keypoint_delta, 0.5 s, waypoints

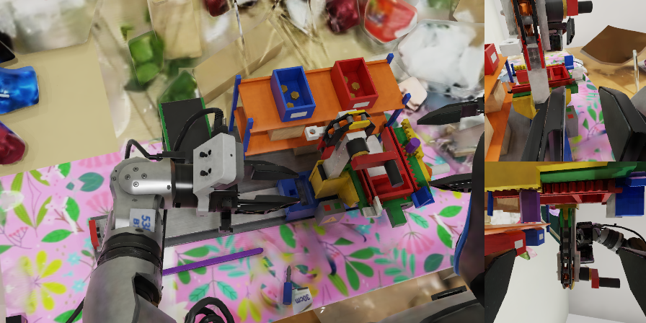R 289 577 317, -93 36 -2, 3 0 -100, 80. L 109 571 257, 100 3 4, 3 6 -100, 25. Camera 715, 9 89 45, 100 -10 0

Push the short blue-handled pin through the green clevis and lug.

R500500500500500505500500496 L513482506467567433498561437
